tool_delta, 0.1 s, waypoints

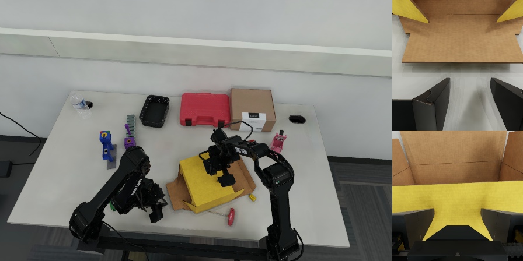R 113 998 431, -20 98 -5, 30 1 -95, 71. L -127 1114 341, 64 73 24, 35 -1 -94, 40. Camera 1136, 2 84 55, 100 -2 0

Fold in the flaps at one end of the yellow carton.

R502503506498501500499 L500496508501500500501
